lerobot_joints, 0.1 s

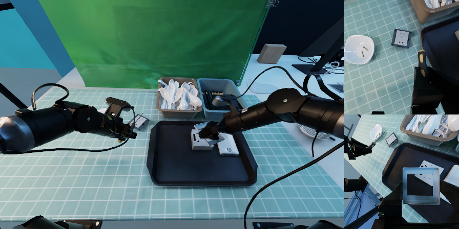R joints 19 80 -52 36 45 -29, 279 -108 160, 25 52 -82, 50 -79 -35, 87. L joints -18 75 -43 -3 34 5, 290 197 126, 44 -17 -88, -35 -94 0, 22. Camera 16 32 521, 68 -1 -73, 1 -100 2
{"right_j1.pos": 18.9, "right_j2.pos": 80.2, "right_j3.pos": -52.2, "right_j4.pos": 35.9, "right_j5.pos": 44.7, "right_j6.pos": -29.3, "right_grip.pos": 87, "left_j1.pos": -18.3, "left_j2.pos": 74.9, "left_j3.pos": -43.3, "left_j4.pos": -3.4, "left_j5.pos": 33.7, "left_j6.pos": 4.9, "left_grip.pos": 22}

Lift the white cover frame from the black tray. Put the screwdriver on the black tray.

{"right_j1.pos": 16.6, "right_j2.pos": 76.8, "right_j3.pos": -51.4, "right_j4.pos": 40.0, "right_j5.pos": 46.9, "right_j6.pos": -24.3, "right_grip.pos": 80, "left_j1.pos": -28.9, "left_j2.pos": 76.2, "left_j3.pos": -43.0, "left_j4.pos": 6.0, "left_j5.pos": 31.1, "left_j6.pos": -12.0, "left_grip.pos": 15}
